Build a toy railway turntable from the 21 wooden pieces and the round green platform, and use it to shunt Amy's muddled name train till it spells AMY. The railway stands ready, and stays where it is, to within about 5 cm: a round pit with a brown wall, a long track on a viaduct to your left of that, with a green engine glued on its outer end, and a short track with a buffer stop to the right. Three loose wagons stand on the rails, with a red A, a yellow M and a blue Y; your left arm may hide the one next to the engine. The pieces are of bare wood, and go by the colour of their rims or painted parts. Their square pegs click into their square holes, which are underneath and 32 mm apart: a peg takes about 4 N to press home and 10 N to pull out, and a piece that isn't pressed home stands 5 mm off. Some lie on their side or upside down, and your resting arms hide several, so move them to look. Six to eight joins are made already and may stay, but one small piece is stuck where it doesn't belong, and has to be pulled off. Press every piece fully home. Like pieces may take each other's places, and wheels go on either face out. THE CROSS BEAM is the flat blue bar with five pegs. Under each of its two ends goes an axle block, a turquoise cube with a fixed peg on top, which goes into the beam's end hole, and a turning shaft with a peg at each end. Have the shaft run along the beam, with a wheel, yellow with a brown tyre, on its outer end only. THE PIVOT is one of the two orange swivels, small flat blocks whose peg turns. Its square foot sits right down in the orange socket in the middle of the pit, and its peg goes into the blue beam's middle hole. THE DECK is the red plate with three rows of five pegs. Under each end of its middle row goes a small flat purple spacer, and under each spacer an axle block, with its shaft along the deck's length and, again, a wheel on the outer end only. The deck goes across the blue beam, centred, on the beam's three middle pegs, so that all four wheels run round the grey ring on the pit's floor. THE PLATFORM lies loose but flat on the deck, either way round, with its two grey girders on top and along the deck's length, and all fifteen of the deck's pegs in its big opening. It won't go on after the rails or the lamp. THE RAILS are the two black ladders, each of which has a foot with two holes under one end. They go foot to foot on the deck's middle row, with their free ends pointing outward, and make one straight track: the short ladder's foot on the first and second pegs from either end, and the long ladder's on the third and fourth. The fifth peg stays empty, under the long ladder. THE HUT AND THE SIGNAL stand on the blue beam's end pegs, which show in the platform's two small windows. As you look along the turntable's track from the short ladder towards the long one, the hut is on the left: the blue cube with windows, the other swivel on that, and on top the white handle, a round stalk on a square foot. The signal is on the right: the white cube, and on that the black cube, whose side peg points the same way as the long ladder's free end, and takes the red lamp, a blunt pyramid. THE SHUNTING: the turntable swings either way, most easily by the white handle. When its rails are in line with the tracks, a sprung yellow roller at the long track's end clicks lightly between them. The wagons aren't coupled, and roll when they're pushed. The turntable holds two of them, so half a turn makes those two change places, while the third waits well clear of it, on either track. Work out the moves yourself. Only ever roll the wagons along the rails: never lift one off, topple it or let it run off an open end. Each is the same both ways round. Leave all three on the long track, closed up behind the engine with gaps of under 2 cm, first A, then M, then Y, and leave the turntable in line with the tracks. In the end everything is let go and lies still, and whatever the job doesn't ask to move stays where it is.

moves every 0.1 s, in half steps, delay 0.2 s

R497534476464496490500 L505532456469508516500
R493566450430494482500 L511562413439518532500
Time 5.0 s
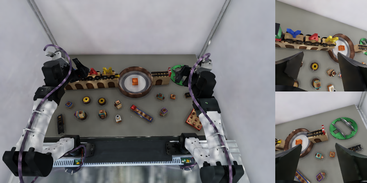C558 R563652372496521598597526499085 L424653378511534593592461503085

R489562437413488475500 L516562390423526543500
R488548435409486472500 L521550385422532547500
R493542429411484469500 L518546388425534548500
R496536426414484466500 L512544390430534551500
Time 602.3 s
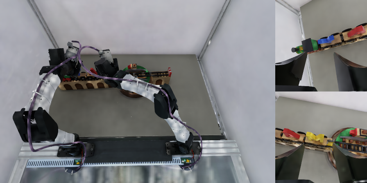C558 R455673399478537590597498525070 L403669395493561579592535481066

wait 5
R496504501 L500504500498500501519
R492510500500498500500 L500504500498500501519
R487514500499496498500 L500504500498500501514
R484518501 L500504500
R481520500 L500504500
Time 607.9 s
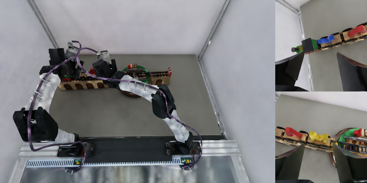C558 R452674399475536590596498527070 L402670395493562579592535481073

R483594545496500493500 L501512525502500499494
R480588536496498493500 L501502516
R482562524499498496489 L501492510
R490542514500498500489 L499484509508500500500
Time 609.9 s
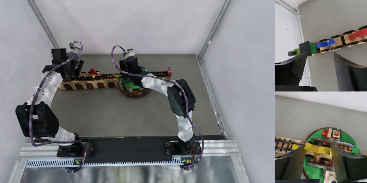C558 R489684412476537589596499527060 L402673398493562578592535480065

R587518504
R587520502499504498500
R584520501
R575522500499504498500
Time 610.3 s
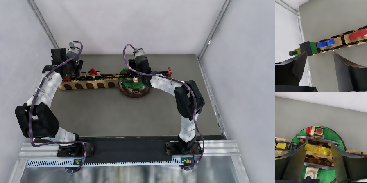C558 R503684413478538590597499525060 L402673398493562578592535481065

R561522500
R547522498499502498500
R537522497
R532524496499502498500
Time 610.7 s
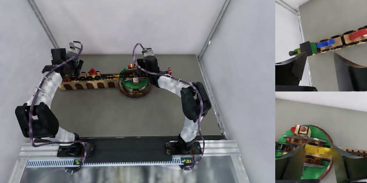C558 R514684414481538591598498521060 L402673398493562578592535481065

R528524496
R526524496
R524524497497502499500
R524524497
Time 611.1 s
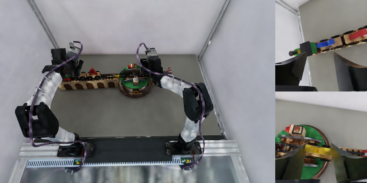C558 R517684415482537591598498520060 L402673398493562578592535481065

R526524496
R521526493
R517526495
R511526495
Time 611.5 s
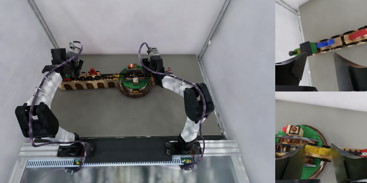C558 R520684415482538591598499520060 L402673398493562578592535481065

R506526494
R504526492
R506526492
R505524494
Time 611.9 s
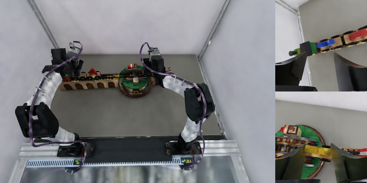C558 R521684415483537591598499519060 L402673398493562578592535481065

R503514497
R503504501
hold
hold
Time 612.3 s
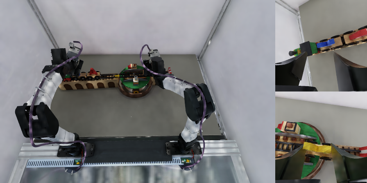C558 R521686414482539591598498520060 L402673398493562578592535481065

R526502502500502500500
R549500504
R575500506500506500500
R588498506501508497500
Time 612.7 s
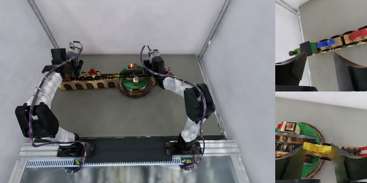C558 R523687414482538591598499520060 L402673398493562578592535481065

R579496505501506497500
R564496503502504499500
R549496502
R540494502500502500500
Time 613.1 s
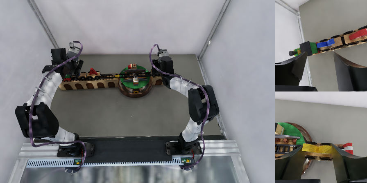C558 R538687416489539592599498513060 L402673398493562578592535481065

R528494502
R519494500
R510496499
R508496498500500500500
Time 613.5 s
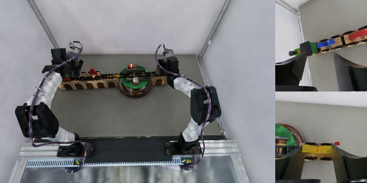C558 R544687417490538592599498511060 L402673398493562578592535481065

R508496498
R508496498
R508498498499502498510
R509500495497502499510
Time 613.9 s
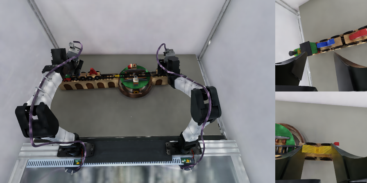C558 R544687416489539592599498513060 L402673398493562578592535481065

R502492480496502499508
R491486465494500500500
R490474449493500498500
R491466438493500498500
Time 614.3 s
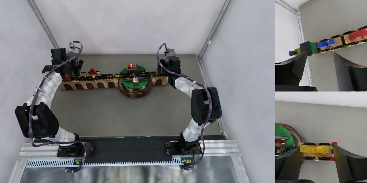C558 R546686415490539592599498512069 L402673398493562578592535481065

R485468423488492495500
R476476409482482495500
R472474368476450491505
R469468334474420489505
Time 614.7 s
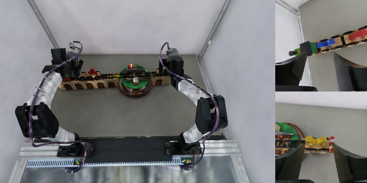C558 R546676407489537592599497513070 L402673398493562578592535481065

R464456310486394494514
R458448306497380503510
R457488333500398508508
R457526361497418511500
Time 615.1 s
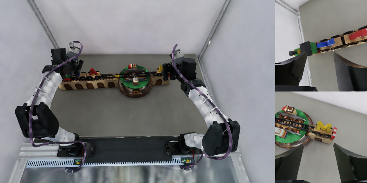C558 R547662384461536585589492544083 L402673398493562578592535481065

R458548406489444512500
R464540444486462510500
R469522474488474508500
R476520484489482505500
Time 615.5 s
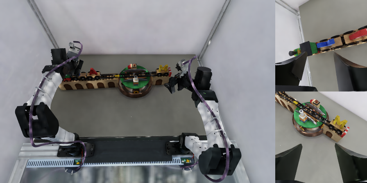C558 R545662369438532571573493567083 L402673398493562578592535481065

R482522489487488504500
R486522490487490504500
R489522491487494504500
R492514494490496503500
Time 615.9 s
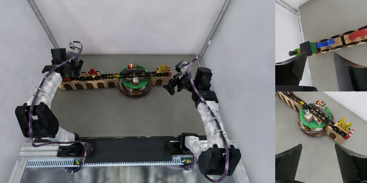C558 R543663368434532568570494571083 L402673398493562578592535481065

R494506495
hold
hold
hold
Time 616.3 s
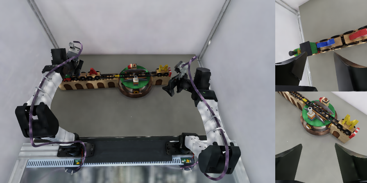C558 R542665367432534565569498573083 L402673398493562578592535481065

hold
hold
L500502500
L500504500497500499500
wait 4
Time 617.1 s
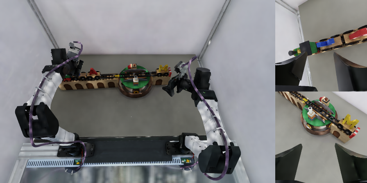C558 R542665367432534565569498573083 L402673398493562578592535480065

hold
hold
L501496502
L501494502
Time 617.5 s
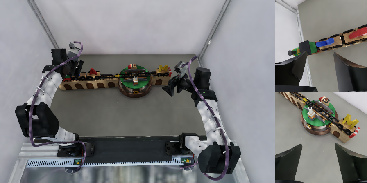C558 R542665367432534565569498573083 L402674398493563577592534480065

L501494502
L501496502
hold
hold
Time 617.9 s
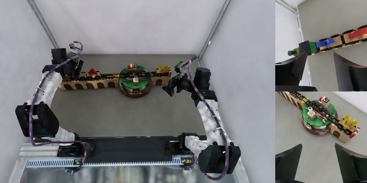C558 R542665367432534565569498573083 L402673398493563577592534480065

L498512521504500501500
L498526542507502502500
L497542551507502502500
L497550551
L498548540504500501500
L497550532
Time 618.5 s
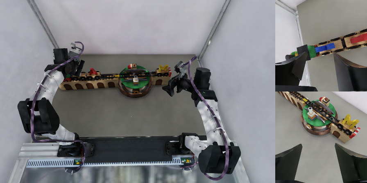C558 R542665367432534565569498573083 L402678403493563577592534480065

L498538521501500502493
L499530511500500500493
L503518503500500500492
L507510502
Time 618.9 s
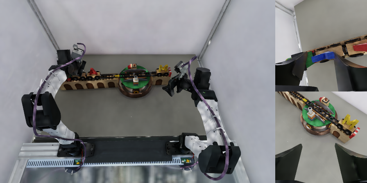C558 R542665367432534565569498572083 L402684407493564577592534480059

L518508503
L526510502
L541510504503504501500
L550510505
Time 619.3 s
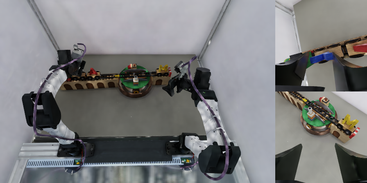C558 R542665367432534565569498572083 L403684407493564577592534480056

L561510506503506501500
L571512507502506499500
L584512507502508499500
L590514508501508497500
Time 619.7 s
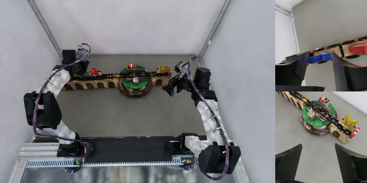C558 R542665367432534565569498572083 L409684407494563577591535479056

L594512506501508497500
L597512508501508497500
L595510508501508497500
L595510508501508497500
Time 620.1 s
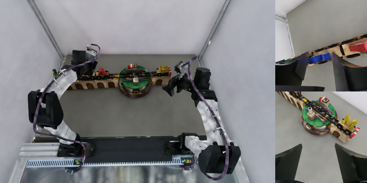C558 R542665367432534565569498572083 L423685408497563578590535475056

L592508507501508497500
L594508506499508498500
L594508506499508498500
L594508504499508498500
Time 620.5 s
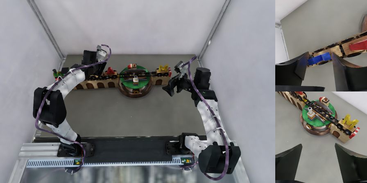C558 R542665367432534565569498572083 L436685410501562578589535471056

L588510500497506499500
L579510497497506499500
L566510496
L553510494498504501500
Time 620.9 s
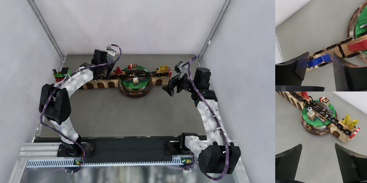C558 R542665367432534565569498572083 L450685411506562579588534467056

L542510495
L534510496498504501500
L532510494
L530510495
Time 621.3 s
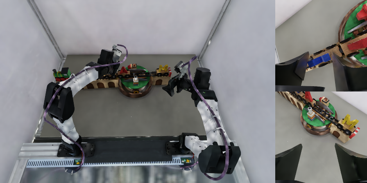C558 R542665367432534565569498572083 L456685412507561579587534466056

L530510495496504501500
L532510494496506501500
L532508494498506501500
L527508492
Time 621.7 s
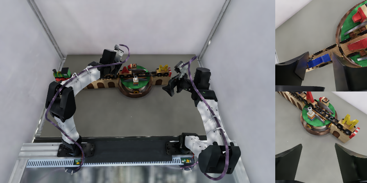C558 R542665367432534565569498572083 L459685412507561579587534465056

L521510493
L517508493
L515510493
L515508493
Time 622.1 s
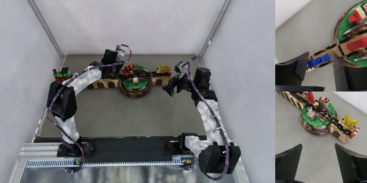C558 R542665367432534565569498572083 L461685412508561579587534464056

L515510493
L515508493
L511508495
L508508498
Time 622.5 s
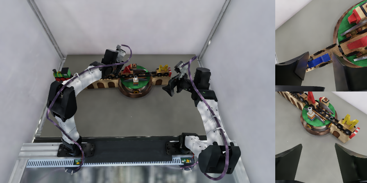C558 R542665367432534565569498572083 L462685412508561579586535464056

L502506499
L498504501
hold
hold
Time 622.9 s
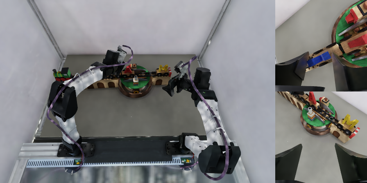C558 R542665367432534565569498572083 L462686412508562578586535463056

L523502499
L546504498498498501500
L570504501
L584504499
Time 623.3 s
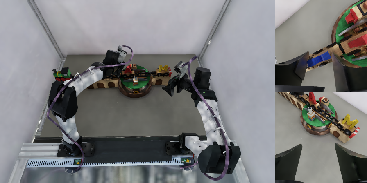C558 R542665367432534565569498572083 L464686412508562578586535464056

L579504497
L564502497498498501500
L546502498
L534500500
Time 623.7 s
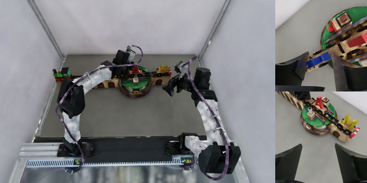C558 R542665367432534565569498572083 L479687413511562578586533461056

L521498502499496503500
L515498502
L508498500
L504498501
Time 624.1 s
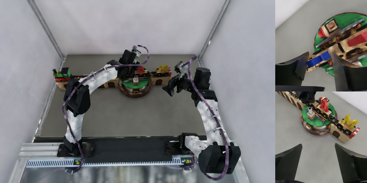C558 R542665367432534565569498572083 L485687413512562577586533461056

hold
hold
L497498499501498504509
L495500497501498504509
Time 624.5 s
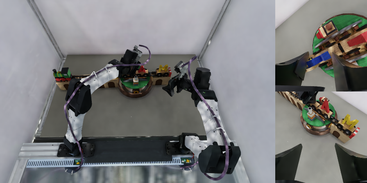C558 R542665367432534565569498572083 L486687413512563577586533461056

L488486487501498504507
L476472478499496504500
L470456465499496504500
L466438452499494504500
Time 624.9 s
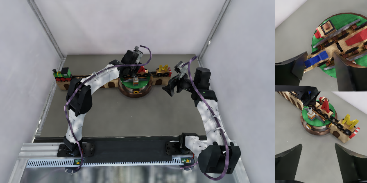C558 R542665367432534565569498572083 L487688412511563577585533460064

L481400447506496494500
L497374449512498486500
L529384432521506452485
L557402415525514425485
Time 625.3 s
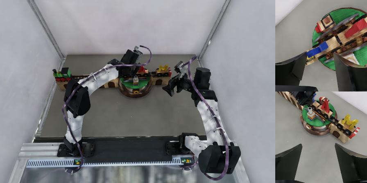C558 R542665367432534565569498572083 L486681406512565576585532459064

L558460409523520418481
L560494425521524418492
L542514460516516443494
L521526481508510466500
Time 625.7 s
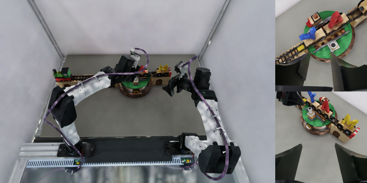C558 R542665367432534565569498572083 L491679390533555577588511454043

L514494498508504479500
L509472503511502482500
L506466506510502486500
L502470506509502489500
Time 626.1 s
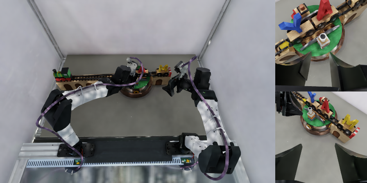C558 R542665367432534565569498572083 L493686387540552575588501452043

L499474503508502491500
L499474503508500491500
L497474503508500493500
L497476503506500494500
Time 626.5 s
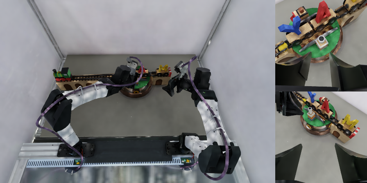C558 R542665367432534565569498572083 L494685387542551575587500451043

L497482503505500496500
L497494503
L496506501
L496510501
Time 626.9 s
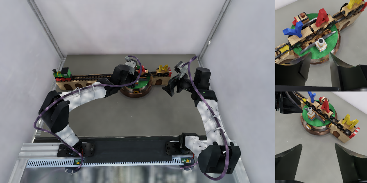C558 R542665367432534565569498572083 L494681388544546577587498451042

L497510499
L498508501
L497508499
L498508501
L497508499
L498508501
L498508501
L509514516
L517520528500502500500
L524522537
L526514542
L526492542506500494500
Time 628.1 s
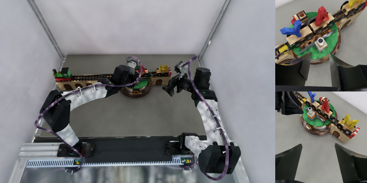C558 R542665367432534565569498572083 L495686388543550575587499451042

L525478540510500491500
L522476537510500493500
L518480532508500493500
L518484530507500496500
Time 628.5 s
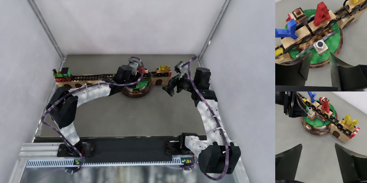C558 R542665367432534565569498572083 L497689392543550575587499451042

L518486530507500496500
L518486532507500496500
L515484529507500496500
L512482524507498496500
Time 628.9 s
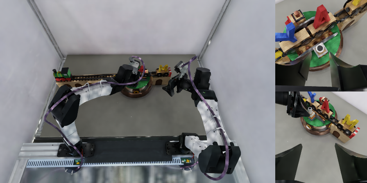C558 R542665367432534565569498572083 L498690394543550575587499451042

L511478522506498494492
L510476520506500494492
L510476520506500494494
L510476520506500494500
